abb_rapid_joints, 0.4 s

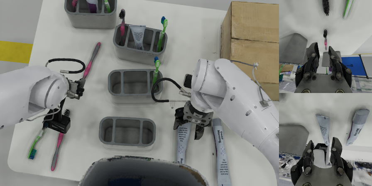R joints -20 -66 8 -66 0 45 82, 386 -109 76, -33 13 -94, -12 -99 -9, 54. L joints 1 -48 29 -86 163 -21 26, 477 217 73, 32 -13 -94, 26 96 -5, 29. Camera 143 -5 1283, 27 3 -96, 11 -99 0
T_ROB_R: MoveAbsJ [-20.2,-65.5,7.5,-66.0,-0.3,45.3,81.9], vmax, fine, tool0;
T_ROB_R: g_MoveTo 53.8;
T_ROB_L: MoveAbsJ [0.9,-48.4,29.4,-85.7,162.6,-21.5,26.2], vmax, fine, tool0;
T_ROB_L: g_MoveTo 29.0;

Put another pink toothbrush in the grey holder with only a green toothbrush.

T_ROB_R: g_MoveTo 54.1;
T_ROB_L: MoveAbsJ [-1.0,-49.7,33.0,-85.3,159.9,-20.7,24.1], vmax, fine, tool0;
T_ROB_L: g_MoveTo 29.7;
